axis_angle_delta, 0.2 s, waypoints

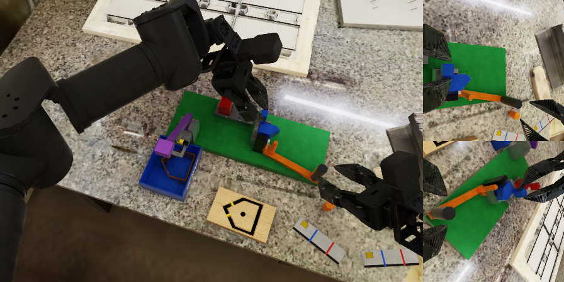R 470 -140 117, 52 54 -66, 72 -70 0, 43. L 574 34 130, -3 -57 -82, -100 6 -1, 27. Camera 168 42 796, 41 12 -90, 27 -96 0

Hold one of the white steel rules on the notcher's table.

right position: -2.2 -1.4 -0.1; rotation: -0.56 0.35 0.75 3.1; gripper: 5.2
left position: -0.1 0.0 0.7; rotation: 0.03 0.90 0.44 0.1; gripper: 2.9
